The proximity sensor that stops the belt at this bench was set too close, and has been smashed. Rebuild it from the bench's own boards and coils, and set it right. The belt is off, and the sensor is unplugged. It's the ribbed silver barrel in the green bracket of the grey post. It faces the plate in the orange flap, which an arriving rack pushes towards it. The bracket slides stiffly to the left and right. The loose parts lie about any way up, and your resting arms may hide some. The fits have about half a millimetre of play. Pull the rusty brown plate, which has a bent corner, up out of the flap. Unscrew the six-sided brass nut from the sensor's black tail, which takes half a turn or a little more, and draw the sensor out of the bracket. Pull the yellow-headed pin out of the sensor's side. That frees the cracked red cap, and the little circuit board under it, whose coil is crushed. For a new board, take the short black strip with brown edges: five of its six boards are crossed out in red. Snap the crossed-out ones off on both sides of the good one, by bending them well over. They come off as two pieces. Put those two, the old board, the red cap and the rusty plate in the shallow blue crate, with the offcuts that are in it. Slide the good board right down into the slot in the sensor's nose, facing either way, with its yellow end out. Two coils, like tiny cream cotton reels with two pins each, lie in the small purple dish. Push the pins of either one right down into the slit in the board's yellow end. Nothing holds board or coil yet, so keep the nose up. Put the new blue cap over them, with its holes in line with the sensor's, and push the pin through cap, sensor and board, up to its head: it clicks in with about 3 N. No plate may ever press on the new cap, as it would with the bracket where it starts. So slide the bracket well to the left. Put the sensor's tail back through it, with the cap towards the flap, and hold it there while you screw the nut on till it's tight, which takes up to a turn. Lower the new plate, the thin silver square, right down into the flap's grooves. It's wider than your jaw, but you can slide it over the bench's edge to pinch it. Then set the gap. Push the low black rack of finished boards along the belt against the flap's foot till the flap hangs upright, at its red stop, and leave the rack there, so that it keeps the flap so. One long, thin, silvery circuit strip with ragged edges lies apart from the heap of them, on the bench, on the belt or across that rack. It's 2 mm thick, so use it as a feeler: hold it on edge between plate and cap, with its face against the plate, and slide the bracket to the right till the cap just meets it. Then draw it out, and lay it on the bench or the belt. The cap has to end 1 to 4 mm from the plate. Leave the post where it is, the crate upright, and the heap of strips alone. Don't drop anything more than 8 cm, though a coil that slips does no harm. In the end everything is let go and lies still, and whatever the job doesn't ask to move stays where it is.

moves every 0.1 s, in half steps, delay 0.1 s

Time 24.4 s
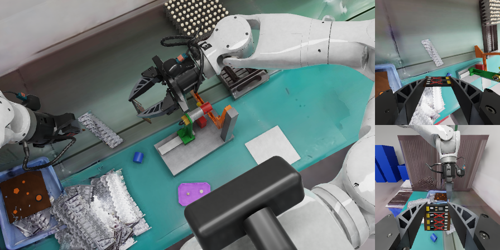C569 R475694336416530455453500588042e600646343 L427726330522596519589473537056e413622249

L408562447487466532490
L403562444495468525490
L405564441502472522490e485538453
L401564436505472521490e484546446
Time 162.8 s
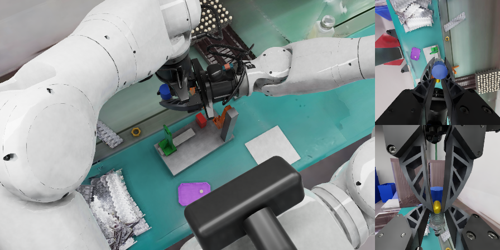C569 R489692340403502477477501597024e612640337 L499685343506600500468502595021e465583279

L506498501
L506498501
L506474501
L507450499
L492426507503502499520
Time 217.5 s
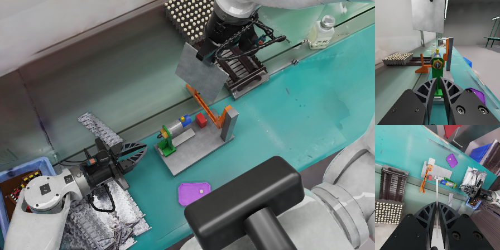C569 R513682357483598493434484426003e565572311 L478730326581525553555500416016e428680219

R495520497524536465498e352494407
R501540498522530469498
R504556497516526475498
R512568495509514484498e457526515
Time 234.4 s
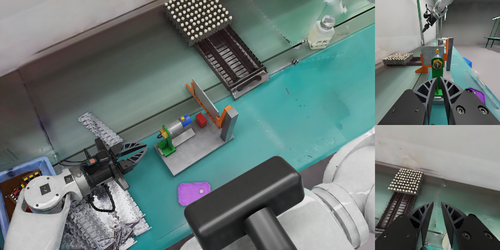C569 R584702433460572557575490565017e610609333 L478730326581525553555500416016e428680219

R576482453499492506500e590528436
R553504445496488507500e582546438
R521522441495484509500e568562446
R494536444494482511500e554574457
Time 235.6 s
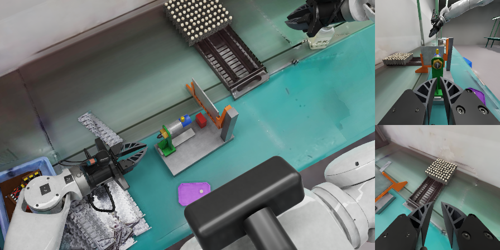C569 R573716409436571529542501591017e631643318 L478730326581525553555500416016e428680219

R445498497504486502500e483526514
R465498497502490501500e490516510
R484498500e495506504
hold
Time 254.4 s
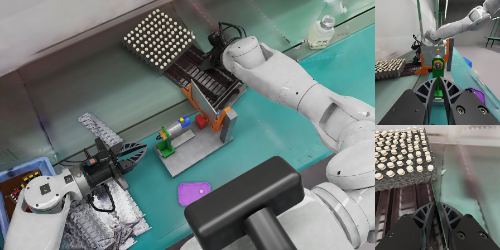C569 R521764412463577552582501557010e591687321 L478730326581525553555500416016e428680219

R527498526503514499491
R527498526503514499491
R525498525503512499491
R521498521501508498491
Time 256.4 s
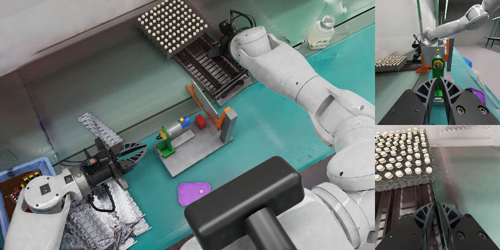C569 R529764422468577556588501548009e589686324 L478730326581525553555500416016e428680219

R518500517
R518500517
R518500517
R516500513
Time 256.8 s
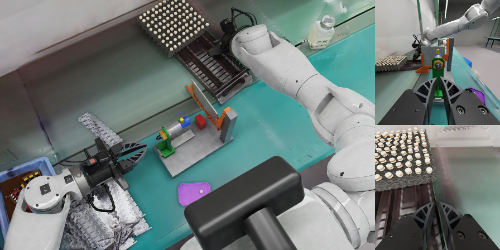C569 R530764423468577556588501548009e588685325 L478730326581525553555500416016e428680219

R513500509
R511500509
R513500509
R513500509
R511500509
R511500509
R511500509
R503500504
R492502498
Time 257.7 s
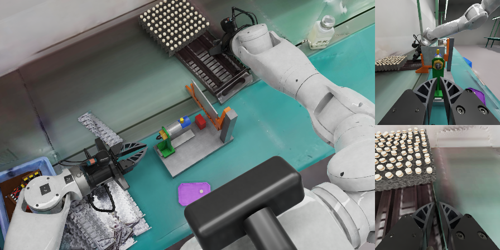C569 R530764424469577556588501548009e588685325 L478730326581525553555500416016e428680219

R484502491
R475502486502498501492
R475502486
R471502486
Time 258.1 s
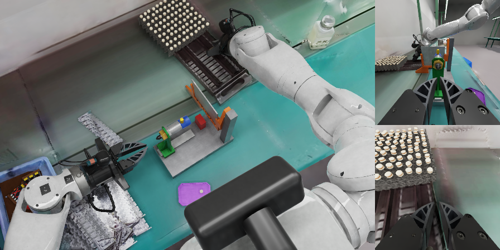C569 R530764423471576558588498547009e588686324 L478730326581525553555500416016e428680219

R466502483
R464502482
R465504481
R469504481498496504493
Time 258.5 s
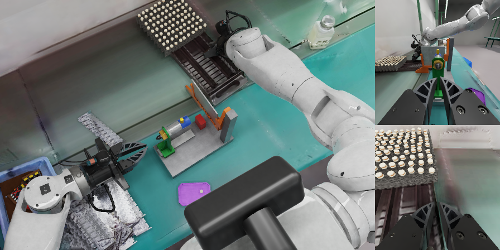C569 R527764422471576558588498547008e587686324 L478730326581525553555500416016e428680219

R471504482498494504493
R471504482498494504493
R471504482499494502494
R471504482
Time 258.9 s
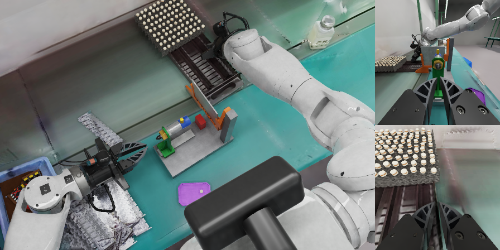C569 R525764420469576557587498549007e587687323 L478730326581525553555500416016e428680219

R473506483
R473506483496496503494
R472506480496494503494
R472506480496494503495
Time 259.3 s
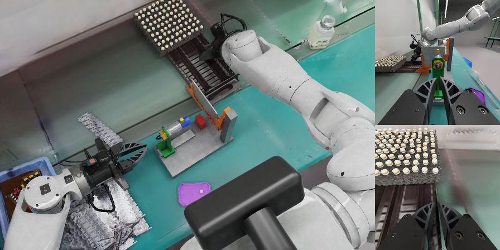C569 R523764419469576557587498550006e586687323 L478730326581525553555500416016e428680219

R474506481498494504495
R476506482
R474506481498496504495
R474506481
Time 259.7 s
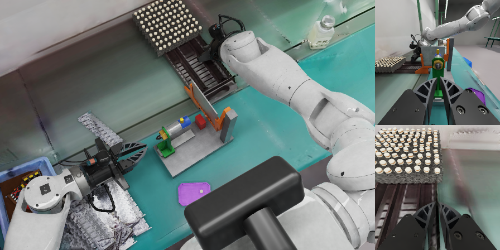C569 R522764418468576557586498551005e586687323 L478730326581525553555500416016e428680219

R476506482496496503496
R476506482496494503496
R476506482496494503496
R476506482
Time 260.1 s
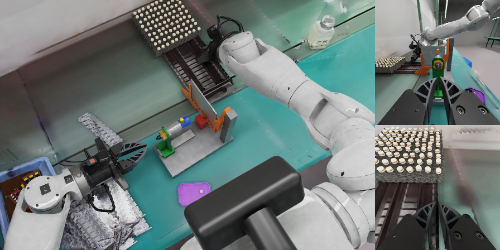C569 R520764418467576556586499552005e586687323 L478730326581525553555500416016e428680219

R474506481
R472506480499494502496
R476506482
R479506484
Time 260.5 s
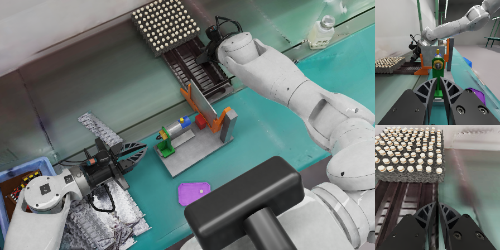C569 R520764417467576556585498553005e586687323 L478730326581525553555500416016e428680219

R479506484
R480506482
R480506482
R479506484
R479506484
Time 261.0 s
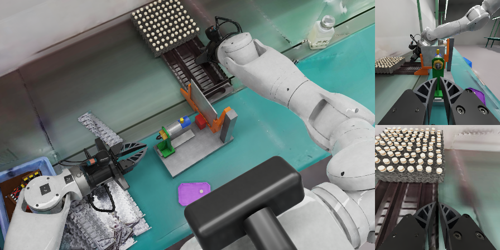C569 R519764417467576556585498553005e586688323 L478730326581525553555500416016e428680219

R481506485
R478506481
R475506479
R475506479496496503496
R473508478495496504496
R471508477495496504496
R471508477495496504496
R471508477495496504496
R471508477495496504496
R471508477495496504496
R471508477495496504496
R471508477495496504496
R471508477495496504496
R471508477495496504496
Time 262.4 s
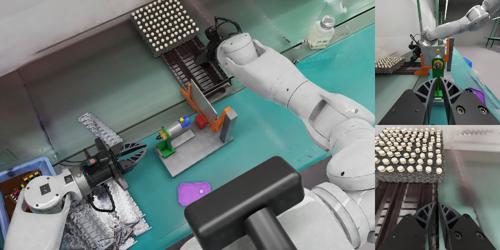C569 R519764417468576557585497552005e586688323 L478730326581525553555500416016e428680219

R471508477495496504496
R477506483495496504526
R484504487495496504526
R496502495496496503518
R511500509
R512480511 L501504482500506500500
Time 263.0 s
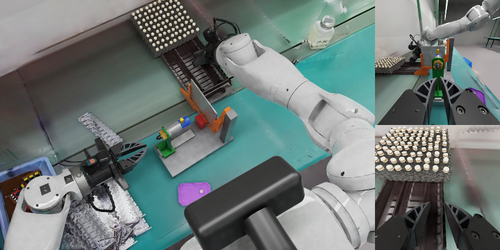C569 R518764416465576554584500554029e587687323 L478730326581525553555500416016e428679219

R506464506 L501506464500514500500
R499430502504496500535 L497510455500516500500
R497412496506492501535 L498508458500516500500
R483388489519474503522 L499510456500516500500
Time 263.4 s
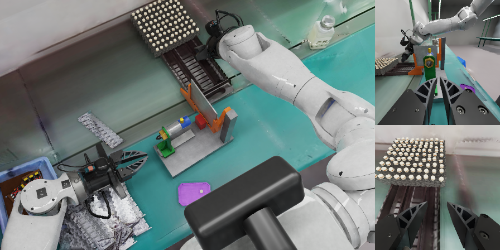C569 R518752416463576554582499557060e593684323 L479731318587524544545500411016e428679219

R473378478529456502505 L499508456500516500500
R472378468532448500500 L499508456499516502500
R472378468534446500500 L498508458500516500500
R463386459536442501500 L498508458500516500500
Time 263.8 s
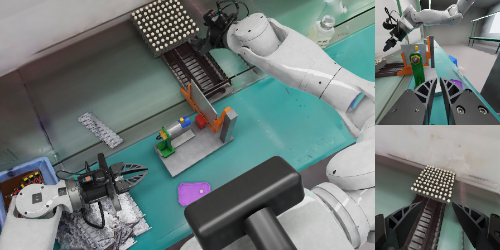C569 R512727410443563553558486580064e606676325 L479733308591524533534501406016e427678218

R455392453537438500500 L500508459498516499500
R440422435536436497500 L500508459500516500500
R429444426537434495500 L500508459500516500500
R417478411533434493500 L499508456500516500500
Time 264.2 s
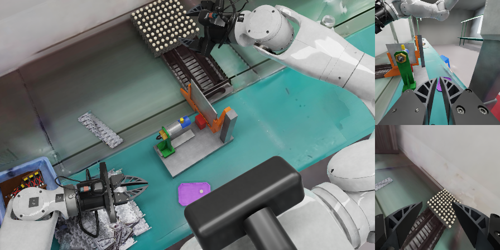C569 R499710397422552535516462591064e611667327 L480734300595524522522500403016e427677218

R412492411533434493500 L499508456500516500500
R405502402533434491500 L498506474499508502500
R407502408534436489500 L498502495e485484506
R405502407533434486500 Le484482507
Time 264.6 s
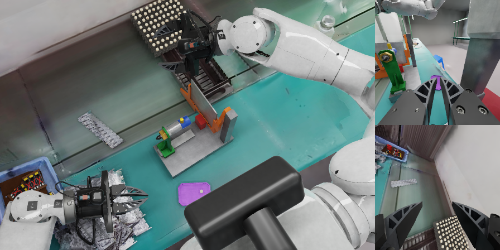C569 R482709378415552509471441575064e603667332 L480735294596524516516500401016e426676219

R407502408534434484500
R411506412536436484500
R416516417538438480500
R428536428539440476500
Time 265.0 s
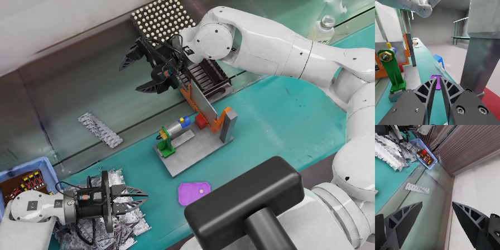C569 R465711360425565486435433535064e587667339 L480735294596525515516500401016e424674220

R435550437540440474500 Le489488508
R451574452543444471500 Le488486509
R459588459544446470500
R469604465545448468500
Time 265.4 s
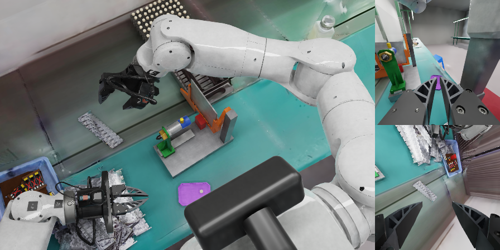C569 R455725350448583483418445485064e566665341 L480735294596525515516500401016e423673220

R471608470546448466500
R474612472546450466500
R473610474548450467500
R480594475539458471500 Le491490509
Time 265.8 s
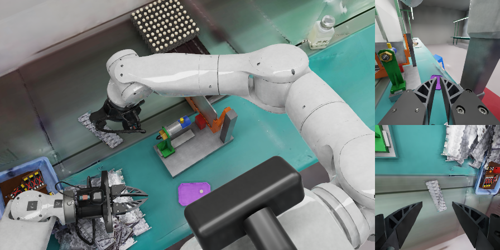C569 R450748345473596500422478441064e546665336 L479735294596525515516500401016e423672221

R482574479531466476500 Le490488510
R489552487522476485500
R492538486515484490500
R497518496507492495500
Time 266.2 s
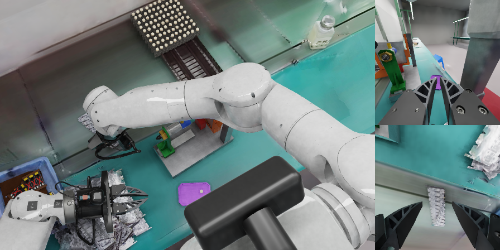C569 R448759343483598513433498426064e533666328 L480735294596525515516500401016e422671221

R498506495
hold
hold
R499504502501500498492
R498506504501500498492
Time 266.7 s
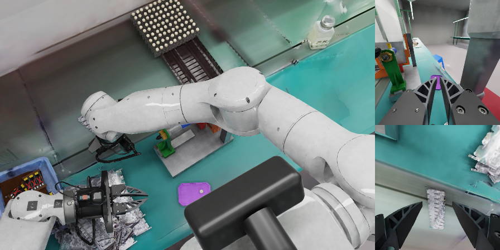C569 R447760342484598514434500425061e532667327 L480735294596525515516500401016e422671221

R497508501500498500495
R497508501
R497508501
R497506501
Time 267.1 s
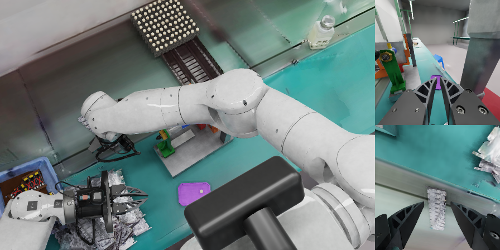C569 R447761343484598514435500424057e530667326 L480735294596525515516500401016e422671221

R498508499
R497508501
R497510501
R499508502
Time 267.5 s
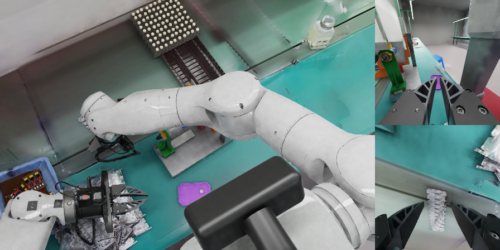C569 R446763343484598514435500424057e529667325 L480735294596525515516500401016e422671221

R500508500
R498508499
R498508499
R498508499
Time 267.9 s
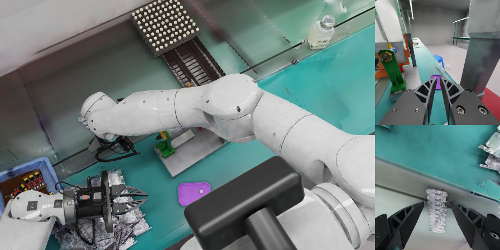C569 R446764344484598514435500424057e528667324 L480735294596525515516500401016e422671221

R498506499
R498508499
R498508499e489494494
R501510498e489494494
